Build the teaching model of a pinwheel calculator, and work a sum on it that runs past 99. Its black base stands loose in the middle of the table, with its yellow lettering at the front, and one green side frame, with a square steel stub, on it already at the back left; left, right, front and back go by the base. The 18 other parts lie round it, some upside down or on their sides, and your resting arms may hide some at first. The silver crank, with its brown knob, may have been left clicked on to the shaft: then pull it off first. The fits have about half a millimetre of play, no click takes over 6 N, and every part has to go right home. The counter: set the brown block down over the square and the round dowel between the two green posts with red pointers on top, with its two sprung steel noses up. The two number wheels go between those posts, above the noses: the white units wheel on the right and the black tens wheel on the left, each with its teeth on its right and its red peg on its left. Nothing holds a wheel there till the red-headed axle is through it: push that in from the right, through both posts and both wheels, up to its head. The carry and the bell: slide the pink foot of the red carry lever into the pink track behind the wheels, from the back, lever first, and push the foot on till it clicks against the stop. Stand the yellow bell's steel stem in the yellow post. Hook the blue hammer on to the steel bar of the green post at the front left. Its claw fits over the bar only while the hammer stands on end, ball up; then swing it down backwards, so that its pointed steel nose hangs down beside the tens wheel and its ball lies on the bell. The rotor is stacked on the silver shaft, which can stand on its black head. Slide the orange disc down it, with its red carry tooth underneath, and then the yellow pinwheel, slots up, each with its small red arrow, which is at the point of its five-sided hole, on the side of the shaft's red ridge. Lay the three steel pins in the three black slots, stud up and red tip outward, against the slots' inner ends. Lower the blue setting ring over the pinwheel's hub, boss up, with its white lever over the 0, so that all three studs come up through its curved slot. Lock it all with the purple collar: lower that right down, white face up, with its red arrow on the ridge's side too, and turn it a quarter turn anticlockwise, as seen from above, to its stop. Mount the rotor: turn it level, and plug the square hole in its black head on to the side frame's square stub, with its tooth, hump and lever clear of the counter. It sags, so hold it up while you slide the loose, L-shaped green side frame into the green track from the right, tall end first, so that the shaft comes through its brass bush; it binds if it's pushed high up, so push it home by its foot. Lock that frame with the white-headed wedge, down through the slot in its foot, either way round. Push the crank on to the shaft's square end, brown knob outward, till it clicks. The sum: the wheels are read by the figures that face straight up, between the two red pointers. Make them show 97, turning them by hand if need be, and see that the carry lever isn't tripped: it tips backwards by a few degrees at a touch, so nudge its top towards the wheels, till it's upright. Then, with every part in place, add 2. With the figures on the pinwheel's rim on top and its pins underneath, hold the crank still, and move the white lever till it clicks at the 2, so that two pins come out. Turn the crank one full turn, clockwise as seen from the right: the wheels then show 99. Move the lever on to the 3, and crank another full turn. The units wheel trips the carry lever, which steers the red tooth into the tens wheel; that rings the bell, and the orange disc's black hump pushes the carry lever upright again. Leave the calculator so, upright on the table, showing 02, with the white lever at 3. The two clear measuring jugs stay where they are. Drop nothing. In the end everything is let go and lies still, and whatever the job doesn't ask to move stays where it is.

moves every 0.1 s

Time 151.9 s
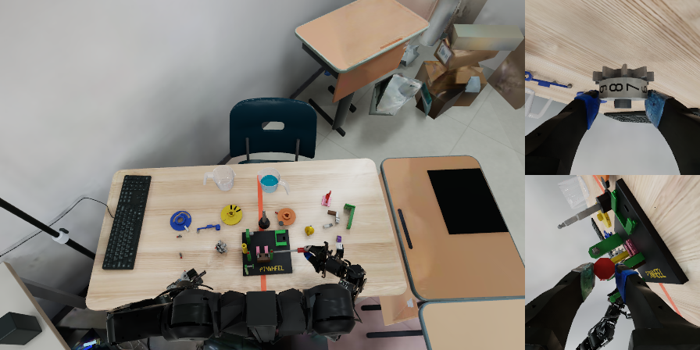C560 R532789337424534555502586449018e543746269 L426800314482583553421521442042e408714266

L510486503497484477490
L512486503496483475490
L513488503496482474490
L514489504496482474490
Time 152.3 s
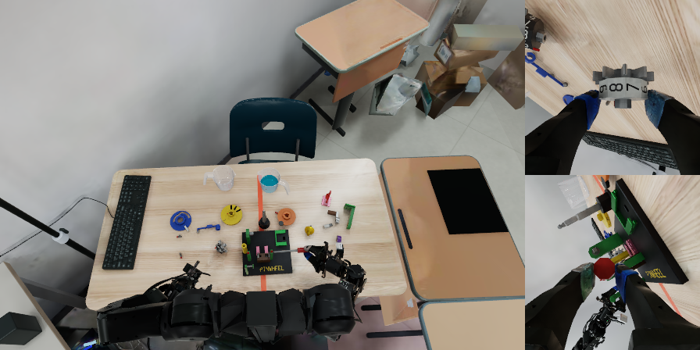C560 R532789337424534555502586449018e543746269 L432796314503590544452539421042e406708266

L515491503496483475490
L515492503496483475490
L515495502495482474490
L513497502495482475490
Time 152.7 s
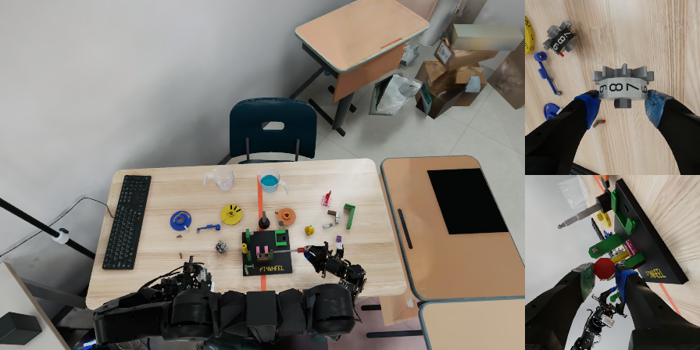C560 R532789337424534555502586449018e543746269 L441793314529587540492544410042e405706266

L513498501495482476490
L513500501494482475490
L515502501494482474490
L514504501494481474490
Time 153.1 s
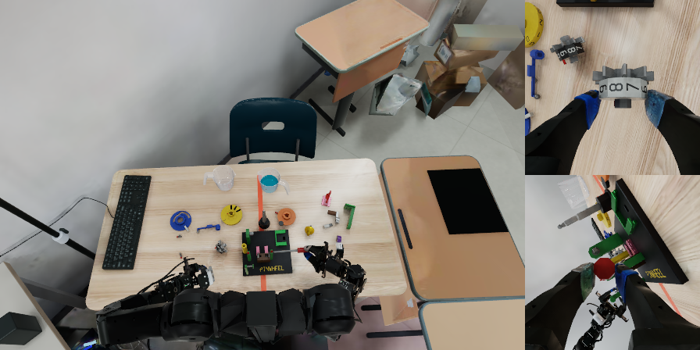C560 R532789337424534555502586449018e543746269 L447793314550575543531530410042e406710265

L514506500494481474490
L513508499494482475490
L512509499494483475490
L509508499494485478490
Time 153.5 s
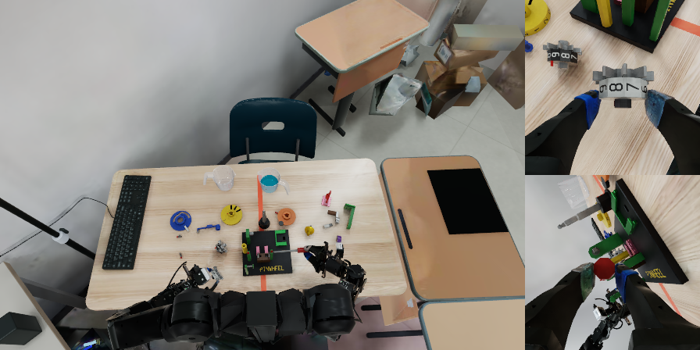C560 R532789337424534555502586449018e543746269 L454795314564558551560505420042e410718262

L507508500495486481490e514522490
L505508500496487483490e515521491
L504508500496488483490
L503508500495489484490
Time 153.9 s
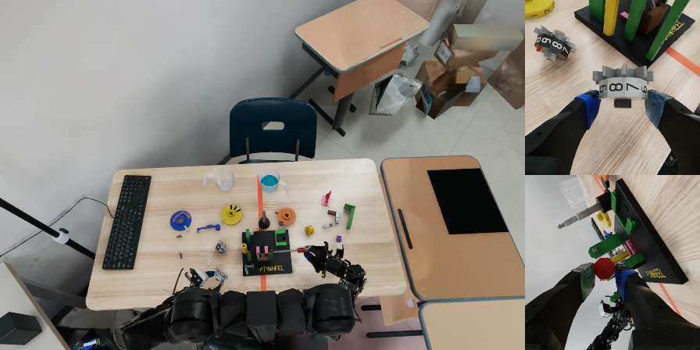C560 R532789337424534555502586449018e543746269 L457798313567544559571483432042e416727260

L503509501495489485490
L502514501497492489490
L500520501499495493490
L499514501499497497490
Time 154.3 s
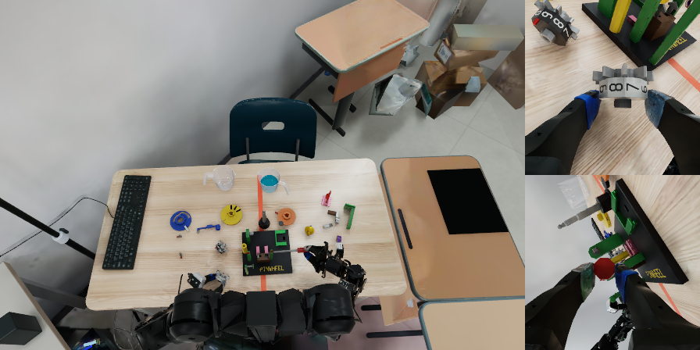C560 R532789337424534555502586449018e543746269 L458804313567536565575470441042e422733260

L498506502
L498500501
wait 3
L498502500500501502490
L497504501
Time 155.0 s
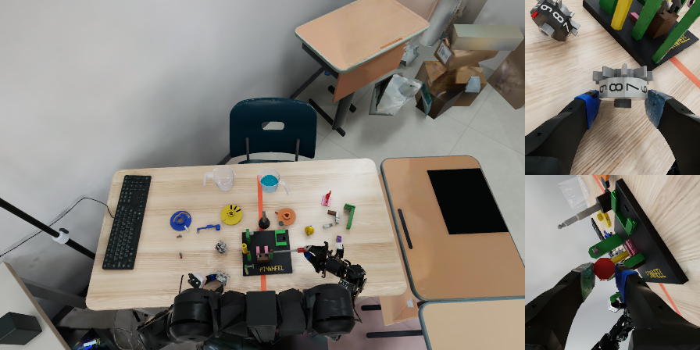C560 R532789337424534555502586449018e543746269 L458805314566536565575470441042e423735261

L498505502
L499505501
L502503500
L502502500
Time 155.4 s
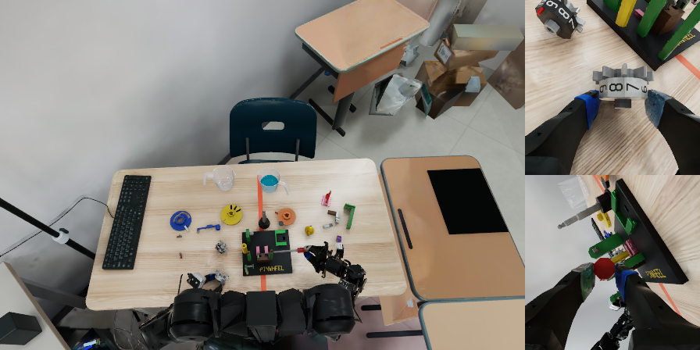C560 R532789337424534555502586449018e543746269 L457806314566536566575471441042e424736262

L501501499
hold
hold
L499500500500500501514
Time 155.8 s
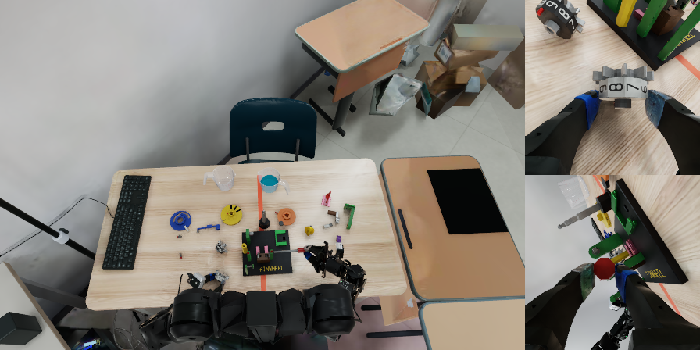C560 R532789337424534555502586449018e543746269 L457806314566536566575471441042e424736262

L498500500500500501507
hold
hold
hold
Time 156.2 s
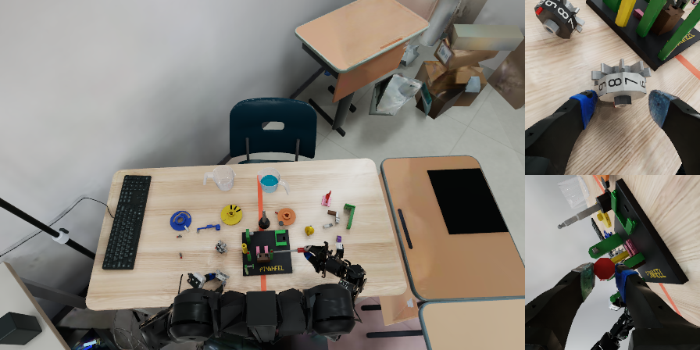C560 R532789337424534555502586449018e543746269 L457806314566537566575471441049e423735262

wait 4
L495496494499500502500
L489492489498499504500
L490490489496498509524
L496490493494498514524
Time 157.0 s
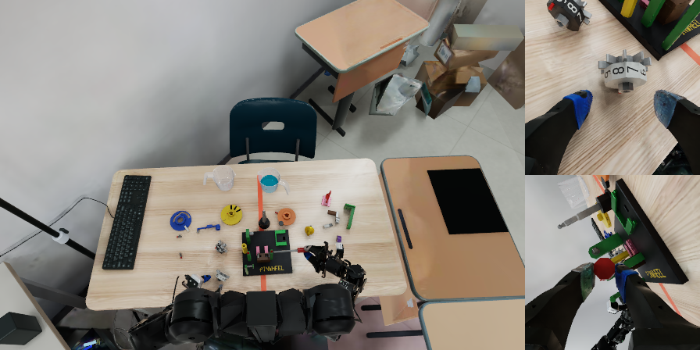C560 R532789337424534555502586449018e543746269 L453804311560547565579477443064e418729258

L504486498494498514514
L506485500494498514500
L507486501494498514500
L507488502494497514500
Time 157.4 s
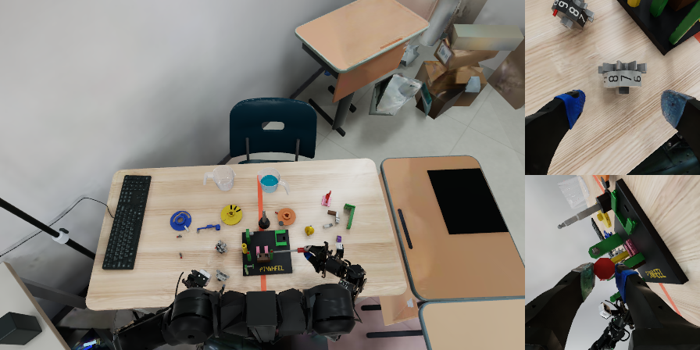C560 R532789337424534555502586449018e543746269 L453800311544566561585492448072e413721256

L508494504496498509500
L508499506498499504500
L504503506498499505500
L504502507499499505500
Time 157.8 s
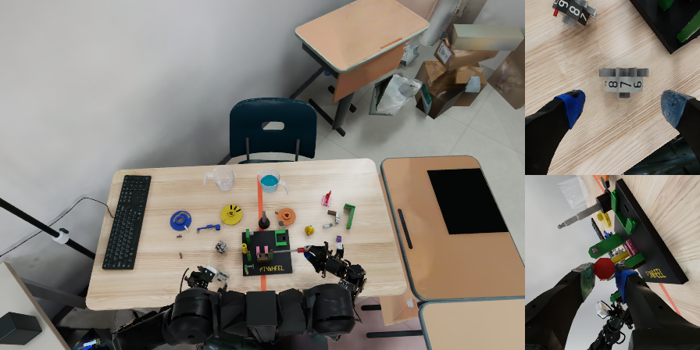C560 R532789337424534555502586449018e543746269 L454800313535573559587498450072e412721256

L505500504
L504500501
hold
hold
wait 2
